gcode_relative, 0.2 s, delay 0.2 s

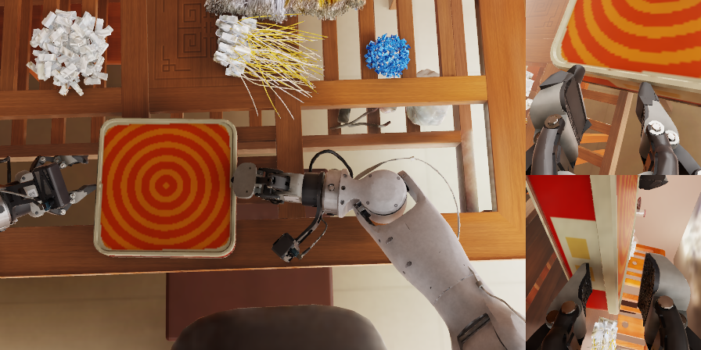R 409 37 53, 13 97 -18, 2 18 98, 41. L 431 298 57, 43 -79 -44, -88 -27 -39, 41. Camera 188 2 1223, 20 0 -98, -2 -100 0

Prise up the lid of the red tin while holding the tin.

T1 G91 G1 X-0.3 Y1.8 Z3.8 A0.0 B0.0 C0.0 S40.3
T2 G91 G1 X0.3 Y0.3 Z0.0 A0.0 B0.0 C0.0 S40.1
